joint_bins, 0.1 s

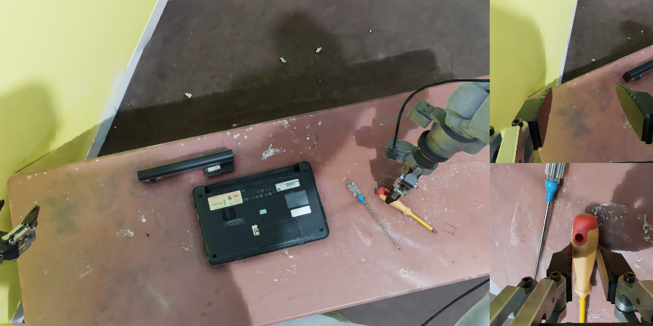R joints 16 41 -118 67 78 -19 -45, 292 -356 17, -32 32 -89, 62 -64 -45, 23. L joints 58 19 28 -127 -80 -13 -10, 356 340 270, 66 -24 -71, -34 -94 0, 56. Camera 130 -7 1238, 23 -4 -97, -18 -98 0

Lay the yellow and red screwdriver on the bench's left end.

128 128 128 128 128 128 128 0 128 128 128 128 128 128 128 143
